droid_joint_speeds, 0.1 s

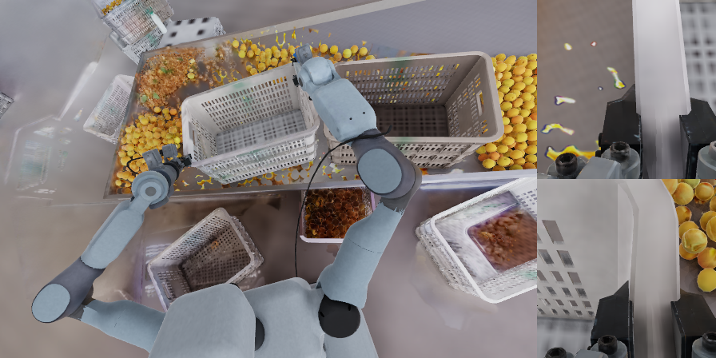R joints -117 -52 74 58 132 -42 9, 788 -362 670, 70 1 -72, 3 -100 1, 15. L joints 115 44 -99 -102 -152 31 -57, 625 158 678, 70 -7 -71, -9 -100 1, 13. Camera 90 -238 1429, 39 14 -91, -25 -94 -25

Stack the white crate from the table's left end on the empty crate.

[0.51, -0.29, -0.67, 0.21, 0.52, 0.10, -0.11, 1.00, -0.27, -0.25, -0.02, -0.12, -0.24, 0.24, -0.20, 1.00]
